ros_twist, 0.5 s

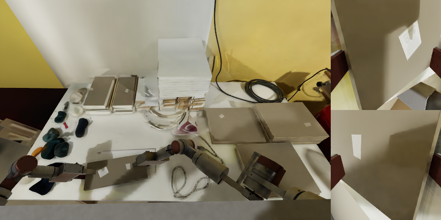R 400 146 54, 3 65 -76, 26 -74 -62, 84. L 349 428 58, 18 -62 -77, 8 -77 63, 84. Base. Head 0 50. Camera 58 3 934, 65 0 -76, -2 -100 -1

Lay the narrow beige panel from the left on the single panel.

right_twist: {linear: {x: -0.002, y: -0.001, z: 0.007}, angular: {x: -0.02, y: 0.00, z: 0.01}}
right_gripper: {position: 0.084}
left_twist: {linear: {x: -0.002, y: 0.001, z: 0.010}, angular: {x: 0.01, y: 0.00, z: 0.00}}
left_gripper: {position: 0.084}
cmd_vel: {linear: {x: 0.000, y: 0.000}, angular: {z: 0.000}}
head: {pan: 0.00, tilt: 0.00}
